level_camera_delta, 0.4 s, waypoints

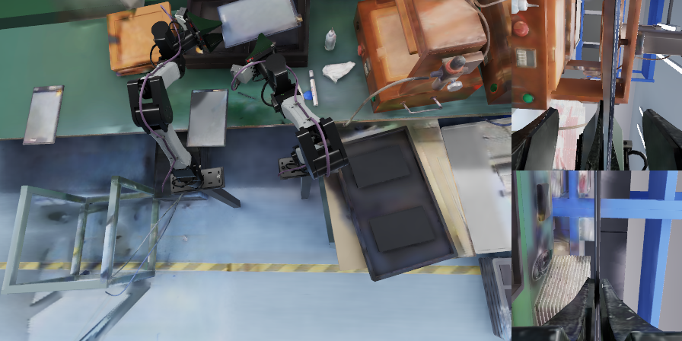R -105 844 638, -51 5 86, -1 -100 5, 3. L -244 855 695, 84 2 54, -1 -100 6, 53. Camera 1281, -14 96 23, 99 14 0

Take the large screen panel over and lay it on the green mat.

R500500500500500500497 L512497507501498500499
